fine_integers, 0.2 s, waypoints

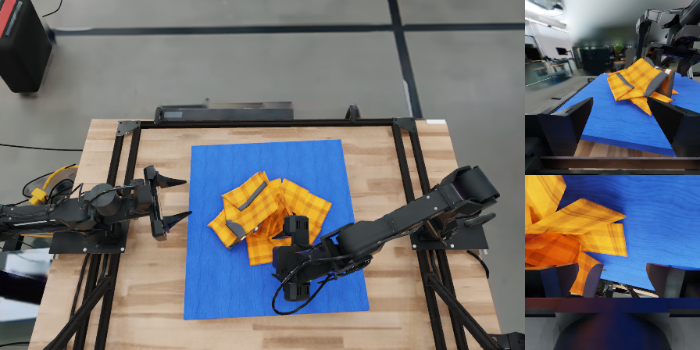R -101 -17 156, 20 64 -74, -97 2 -25, 80. L 49 215 171, 24 -97 -10, -97 -23 -8, 80. Camera -305 13 1019, 44 0 -90, -1 -100 -1
-10077,-1702,15558,-17884,16595,4056,7980,4877,21487,17120,14320,-12215,13877,7980

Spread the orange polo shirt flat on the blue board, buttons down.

-10886,-789,14179,-18111,16686,3641,7980,4877,21487,17114,14319,-12221,13879,7980
